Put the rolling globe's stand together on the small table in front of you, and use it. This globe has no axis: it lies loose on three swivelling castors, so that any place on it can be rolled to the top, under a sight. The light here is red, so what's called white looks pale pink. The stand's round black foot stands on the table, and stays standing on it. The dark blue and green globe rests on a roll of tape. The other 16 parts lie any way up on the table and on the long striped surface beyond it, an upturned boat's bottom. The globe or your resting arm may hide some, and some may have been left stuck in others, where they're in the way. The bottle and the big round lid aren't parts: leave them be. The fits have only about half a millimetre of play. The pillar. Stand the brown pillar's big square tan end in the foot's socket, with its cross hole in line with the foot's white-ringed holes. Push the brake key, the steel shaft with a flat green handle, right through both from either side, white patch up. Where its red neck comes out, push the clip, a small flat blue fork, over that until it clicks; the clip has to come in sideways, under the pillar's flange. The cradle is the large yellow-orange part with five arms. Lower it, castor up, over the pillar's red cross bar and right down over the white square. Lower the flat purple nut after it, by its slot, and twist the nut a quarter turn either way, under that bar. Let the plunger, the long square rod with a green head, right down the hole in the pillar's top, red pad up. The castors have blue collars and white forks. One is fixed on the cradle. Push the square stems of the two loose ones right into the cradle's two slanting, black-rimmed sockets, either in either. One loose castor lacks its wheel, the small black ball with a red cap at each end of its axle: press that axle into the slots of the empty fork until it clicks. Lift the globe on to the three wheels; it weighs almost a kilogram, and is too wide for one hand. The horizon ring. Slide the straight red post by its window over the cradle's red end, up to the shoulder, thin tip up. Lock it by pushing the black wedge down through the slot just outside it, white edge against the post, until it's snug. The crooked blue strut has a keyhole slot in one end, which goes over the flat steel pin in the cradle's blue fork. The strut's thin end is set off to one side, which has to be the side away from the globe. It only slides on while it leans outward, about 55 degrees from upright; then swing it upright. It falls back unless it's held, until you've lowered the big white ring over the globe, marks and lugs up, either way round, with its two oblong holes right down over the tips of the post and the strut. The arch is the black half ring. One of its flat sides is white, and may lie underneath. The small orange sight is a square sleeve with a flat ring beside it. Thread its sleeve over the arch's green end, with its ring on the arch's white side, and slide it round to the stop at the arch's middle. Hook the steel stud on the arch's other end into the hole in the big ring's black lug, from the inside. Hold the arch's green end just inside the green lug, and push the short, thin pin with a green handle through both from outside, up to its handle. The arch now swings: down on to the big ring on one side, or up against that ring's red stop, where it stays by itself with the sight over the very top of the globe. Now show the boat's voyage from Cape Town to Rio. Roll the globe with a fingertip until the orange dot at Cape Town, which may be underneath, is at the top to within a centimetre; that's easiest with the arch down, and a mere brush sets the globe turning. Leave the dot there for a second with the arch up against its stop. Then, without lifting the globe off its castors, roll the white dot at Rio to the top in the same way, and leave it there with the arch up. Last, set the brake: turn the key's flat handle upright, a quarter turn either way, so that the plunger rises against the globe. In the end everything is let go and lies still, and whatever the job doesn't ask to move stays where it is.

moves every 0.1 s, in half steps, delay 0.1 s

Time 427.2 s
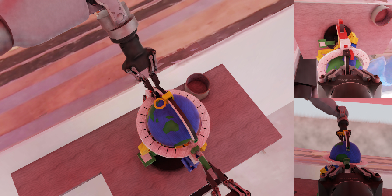C564 R536688301446497584584489553015e644637208 L508682345545579457581485557012e421592310

hold
hold
hold
L500502498505502505490
L502504498509502508490
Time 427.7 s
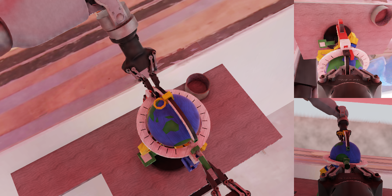C564 R536688301446497584584489553015e644637208 L508682345545578457581485557012e421593311

L503502496513502509490
L503504496513500509490
L501502496513500509490
L501504496513500509490
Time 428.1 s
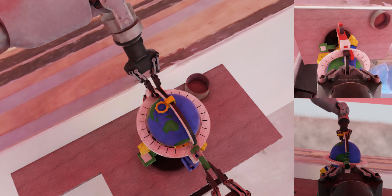C564 R536688301446497584584489553015e644637208 L508683345539585464582485555012e421588309

L503504494515502509490
L503504494515502509490
L503502494507500505490
hold
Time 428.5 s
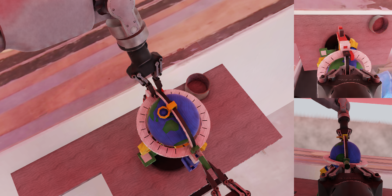C564 R536688301446497584584489553015e644637208 L509683344534590472583485554012e421584307

hold
hold
R500498502499502496490
R498496502498502491490 L500500500502502500490
R498494502
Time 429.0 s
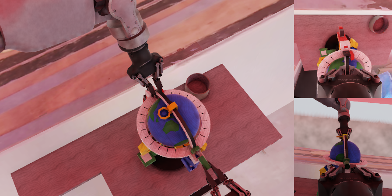C564 R536688301447499585584488553015e644637207 L509683344534590473583485554012e421583307

R500496502
R499498504
R497498506
R497498507
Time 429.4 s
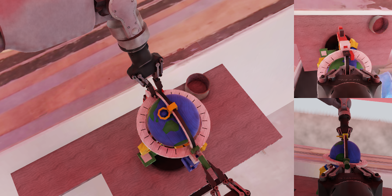C564 R536687302447501585584486552015e644636207 L509683344534590473583485553012e421583307

R497498507
R497498507
R497498506
R495498507
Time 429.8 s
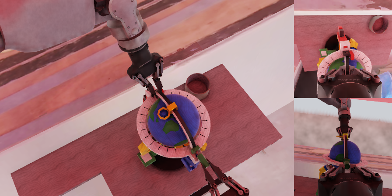C564 R535687303447501585584487552015e644637208 L509683344534590473583485553012e421583307

R494498511
R494498511
R494498511
R493498513
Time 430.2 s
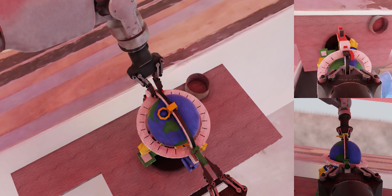C564 R534687304447501585584487552015e644638209 L509683344534590473584485553012e421583307

R494498511
R497498507
R500500500
hold
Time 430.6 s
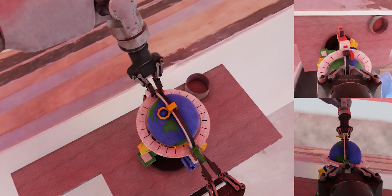C564 R534687305447501585584487552015e643639210 L509683344533590473584485553012e421583307

hold
hold
R500500500500500500514
R500500500500500500514
R500500500500500500512
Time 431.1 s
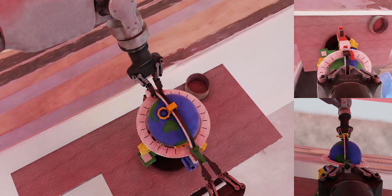C564 R534687305447500585584486552020e643639210 L509683344533590473584485553012e421583307

hold
hold
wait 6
R509500487 L502500502497500507490
R518500473 L502500502491500513490
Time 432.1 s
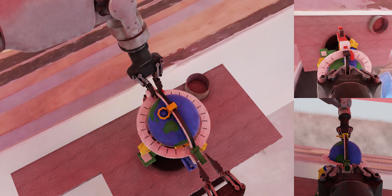C564 R534687305447500585584486552027e643638209 L509683344533590472584486553012e422583307

R514504478 L501500506494500509490
R512504480 L501500506494498509490
R510500480 L501500504494498511490
R512502478 L503500505496500509490
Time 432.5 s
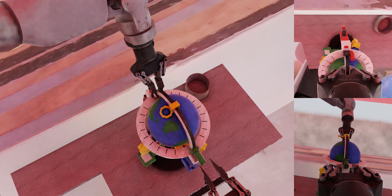C564 R536687301447500585584486552027e644635207 L509683344526591468585495553012e428583309

R509502485 L501500504497500506490e530486502
R509502487 L499500504497498506490e533486500
R506500489 L499500504497498507490
R507502487 L499500504497500507490
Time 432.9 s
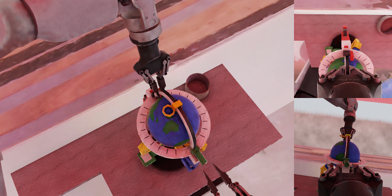C564 R538687298447500585584486552027e644633205 L510683344521591465585500553012e434582310

R507500487 L501500506497500507490
R507502487 L499500506497498506490
R503502493 L499500504
L499500504494498509490e536496503
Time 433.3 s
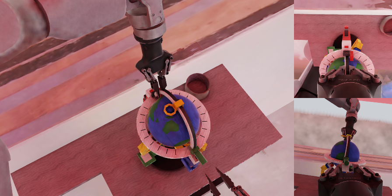C564 R539687296447500585584486552027e644631203 L510683344518591463585505553012e439582311

L501500504491500515490e560504508
L503500507496500511490
L499500506
L497500504
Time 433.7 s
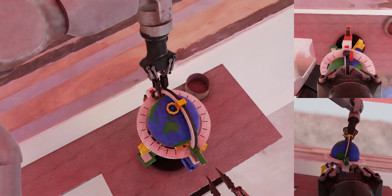C564 R539687296447500585584486552027e644631203 L510683344512591459584513553012e445583312

L497500504
L497500504
L497500504
L497500504
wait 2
L500500502500500500530
L500500502500500500530
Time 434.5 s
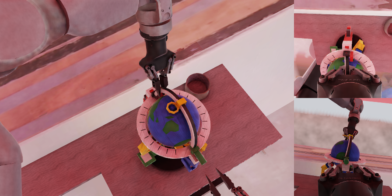C564 R539688296447500585584486552027e644631203 L510683345512591459584513553012e446583312

L500500500500500500526
L500500498500500500508
hold
hold
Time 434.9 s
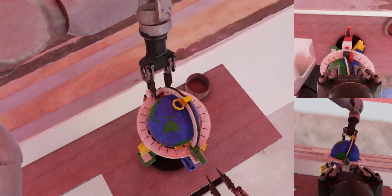C564 R539688296447500585584486552027e644631203 L510683345512591459584513553041e446583312

hold
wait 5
L498474510
L495448517
L499430518503500496500
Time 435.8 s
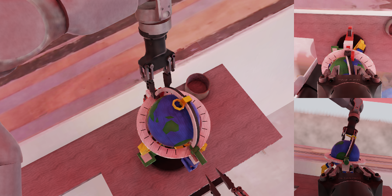C564 R539688296447500585584486552027e644631203 L510681345512590458584514553041e447581311

L493430515506500499500
L489436484513496494500
L490440457521496488500
L489448429520496481460e385416421
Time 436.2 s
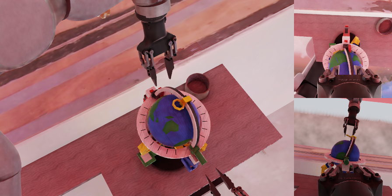C564 R539688296447500585584486552027e644631203 L510666346518592466583505556041e450565301

L492458417520494480460e369436418
L499482410521496476471
L501504413523498478491
L492538417518496483500
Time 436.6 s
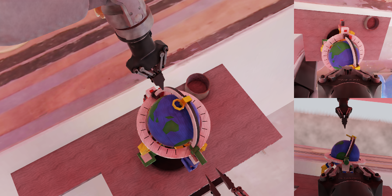C564 R539688296447500585584486552027e644631203 L510658334534593485579480559000e429551284

L494552426515496485500
L494554436511496488500
L495554442511498488500
L497556451512498488500
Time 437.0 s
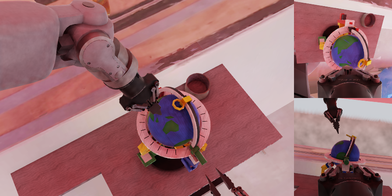C564 R539688296447500585584486552027e644631203 L509667323545589498573464558000e417550275

L495554452508498491500
L497538463505498495500
L499530473505498495500
L500528478505500495500e480518508
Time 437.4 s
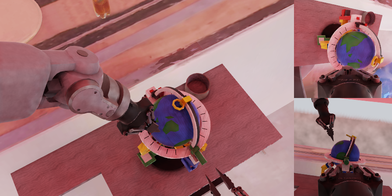C564 R539688296447500585584486552027e644631203 L509676316550586506570456556000e411552274

L498528479503500494500e482518509
L499522484
L499518485500498498500
L500512490
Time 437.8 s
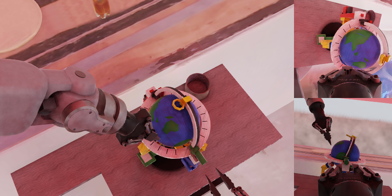C564 R539688296447500585584486552027e644631203 L509680313553584508568452555000e409554275

L501514494502500498500
L504514501
L504516501500500498500
L504510501
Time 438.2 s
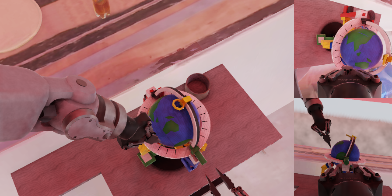C564 R539688296447500585584486552027e644631203 L509683313554584510567450555000e409555277

L500504500
hold
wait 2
L505502507
L509506514500498498500
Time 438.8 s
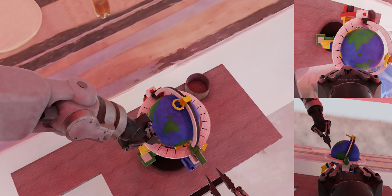C564 R539688296447500585584486552027e644631203 L509684313554583510567450555000e409556278

L509506514
L506506509
L505506507
L504506509
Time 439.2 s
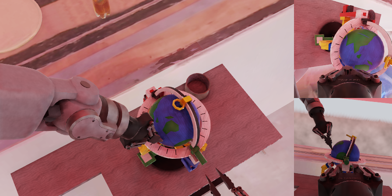C564 R539688296447500585584486552027e644631203 L511685314555583510566449555000e410557280

L504500511
L503492515
L502484519
L504478523
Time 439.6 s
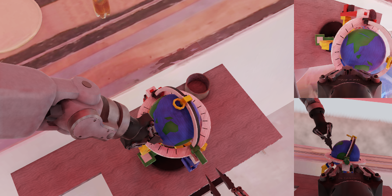C564 R539688296447500585584486552027e644631203 L511686314555583509566450556000e411557281

L505476525
L504474529
L504472533
L505474538
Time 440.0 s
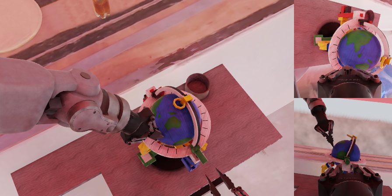C564 R539688296447500585584486552027e644631203 L511682316555583509567450556000e410556279

L507476538
L505476536
L505478536
L507480536
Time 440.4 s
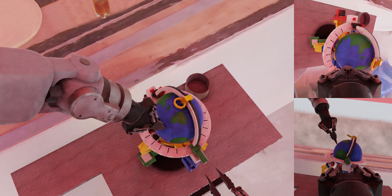C564 R539688296447500585584486552027e644631203 L512678321555583509566450555000e411555278

L507484536
L507484538
L506484542
L508484544
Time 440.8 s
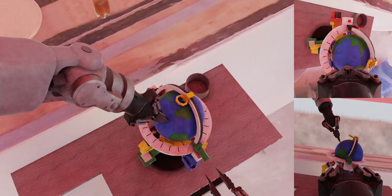C564 R539688296447500585584486552027e644631203 L513675324555583509567450555000e412555279

L506490542
L506492540
L505494536
L502494533
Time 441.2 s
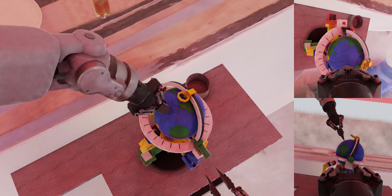C564 R539688296447500585584486552027e644631203 L516672330556582509566449555000e414555280

L495496524
L499498516
L507502516
L509506514
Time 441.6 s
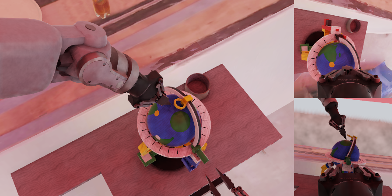C564 R539688296447500585584486552027e644631203 L515672334555583511566449555000e415555281

L510508512
L512506512
L508504510
L504504503
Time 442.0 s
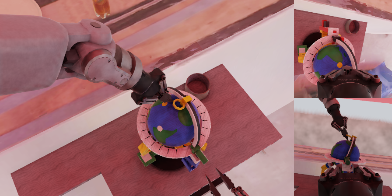C564 R539688296447500585584486552027e644631203 L517673336555583511566449555000e417555283

L502504500
L502506500
L500500500
L500500500
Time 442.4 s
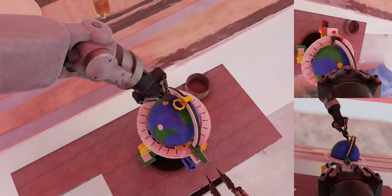C564 R539688296447500585584486552027e644631203 L518673337555583511565449555000e417556284

hold
hold
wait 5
L500494502
L499488504
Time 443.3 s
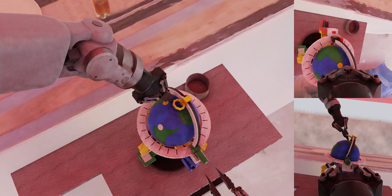C564 R539688296447500585584486552027e644631203 L517673337555583511566449555000e418556284

L498480508
L500474512
L500482510
L501492506
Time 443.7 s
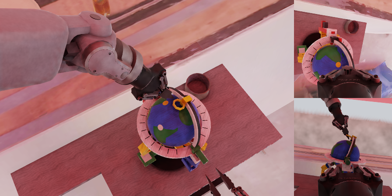C564 R539688296447500585584486552027e644631203 L517670338555583510566450555000e417555283

L500496502
L500496502
hold
hold
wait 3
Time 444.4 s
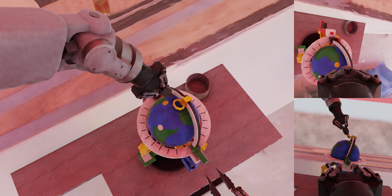C564 R539688296447500585584486552027e644631203 L517670338555583511566449555000e417554282

hold
L484504497507506507500
L471508492511512514500
L474508489509512514500
L478510490508510514500
L480510490508510514500
